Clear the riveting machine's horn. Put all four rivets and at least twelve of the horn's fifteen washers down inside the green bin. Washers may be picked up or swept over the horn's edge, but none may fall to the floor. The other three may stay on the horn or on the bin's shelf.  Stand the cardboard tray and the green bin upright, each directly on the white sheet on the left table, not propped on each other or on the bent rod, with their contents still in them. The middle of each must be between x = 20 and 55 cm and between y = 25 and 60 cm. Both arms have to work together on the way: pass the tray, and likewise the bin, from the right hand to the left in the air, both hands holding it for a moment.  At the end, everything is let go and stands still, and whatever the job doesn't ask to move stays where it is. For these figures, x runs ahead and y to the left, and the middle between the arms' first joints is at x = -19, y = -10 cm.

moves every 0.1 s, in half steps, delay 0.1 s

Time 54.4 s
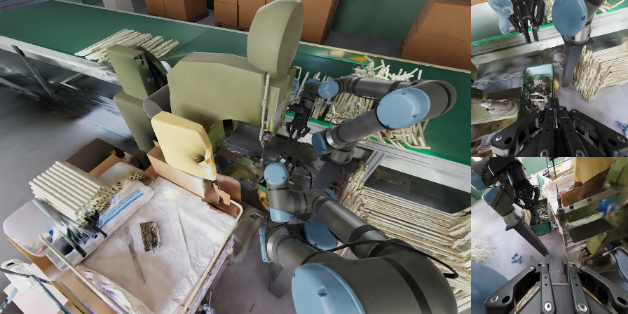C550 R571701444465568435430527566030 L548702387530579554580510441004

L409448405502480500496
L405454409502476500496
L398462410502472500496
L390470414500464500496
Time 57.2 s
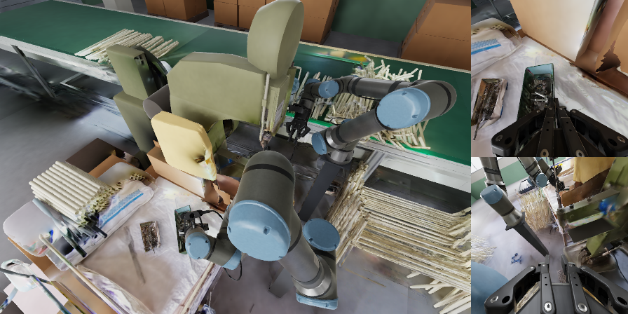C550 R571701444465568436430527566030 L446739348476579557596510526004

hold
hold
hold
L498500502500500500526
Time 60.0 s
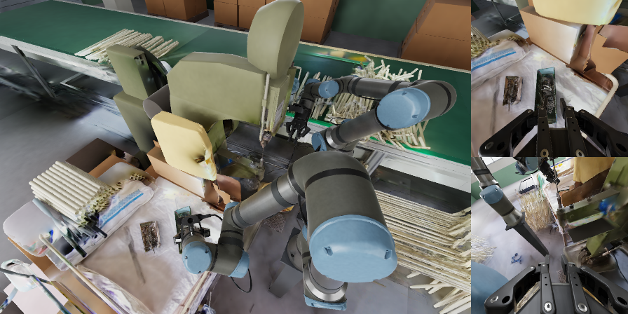C550 R571701444465568436430527566030 L450716333476578557596511526030

hold
hold
hold
hold
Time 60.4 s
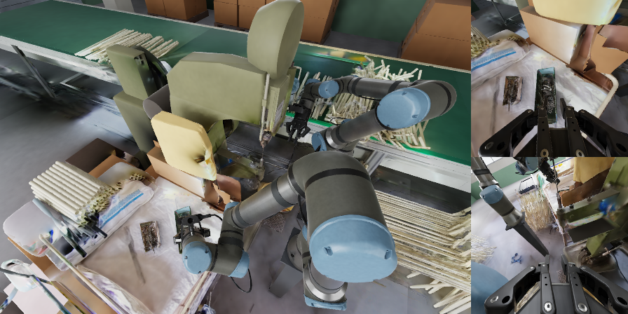C550 R571701444465568436430527566030 L450716333476578557596511526030

done
